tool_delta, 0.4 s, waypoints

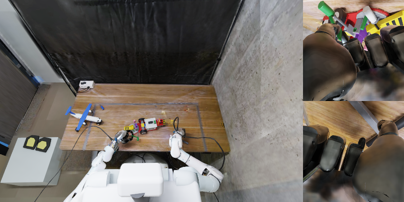R 255 1327 507, 21 97 -12, -46 -1 -89, 37, tips -30 -137 240, -28 -184 241, -7 -144 142, 13 -146 138, 32 -150 128. L -128 1283 495, 76 64 14, -18 0 98, 3, tips -26 162 225, -30 173 227, -12 152 144, 5 158 133, 24 162 123. Camera 1373, 2 83 55, 100 -2 0

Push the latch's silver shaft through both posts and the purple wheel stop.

R500500500500500500503t500500500i500500500r500500500l500500500 L503504505500500500497t500499500i500500500m500500500
